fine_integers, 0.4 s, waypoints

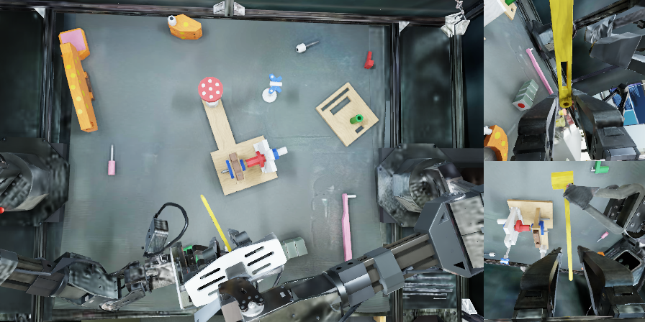R -94 6 247, 26 16 -95, -42 91 4, 20. L -143 -8 188, 24 -96 -16, -35 -24 91, 15. Camera 10 10 846, 5 -6 -100, 1 -100 6
-9407,586,24684,-5961,27830,1522,1956,-14290,-845,18775,17466,-1478,4773,1508

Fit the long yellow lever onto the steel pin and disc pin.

-10150,178,26817,-6026,27802,1517,1948,-14264,-795,18834,17494,-1468,4757,0
